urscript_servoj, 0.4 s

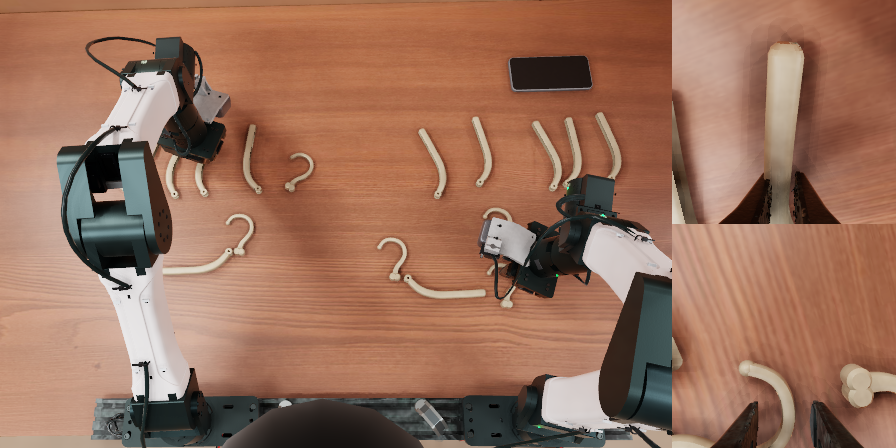R joints -13 92 38 -33 -20 -83, 239 -246 17, 12 32 -94, 94 -34 0, 27. L joints 2 134 103 -58 0 22, 444 273 15, -1 -1 -100, -32 -95 1, 11. Camera 13 11 930, 31 3 -95, 0 -100 -3
servoj([-0.2211, 1.6067, 0.6562, -0.5709, -0.3428, -1.4402]) # right
rq_move(181) # right
servoj([0.0376, 2.3464, 1.7911, -1.0159, -0.0024, 0.3821]) # left
rq_move(225) # left

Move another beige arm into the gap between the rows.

servoj([-0.1939, 1.5365, 0.8016, -0.7407, -0.2831, -1.2746]) # right
rq_move(176) # right
servoj([0.0119, 2.2621, 1.8673, -1.1106, -0.0011, 0.2769]) # left
rq_move(255) # left
